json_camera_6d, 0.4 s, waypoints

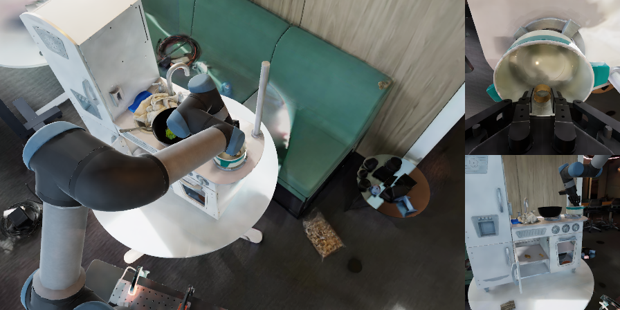R 7 -23 1189, 35 65 67, 49 -74 46, 25. Camera 1535, 0 -52 -85
{"arm": {"position": [0.007, -0.023, 1.189], "rotation": [-0.799, -0.166, 0.577, 0.489, -0.739, 0.464], "gripper": 0.025}}

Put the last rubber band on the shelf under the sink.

{"arm": {"position": [0.008, -0.046, 1.154], "rotation": [-0.798, -0.168, 0.579, 0.488, -0.745, 0.456], "gripper": 0.023}}
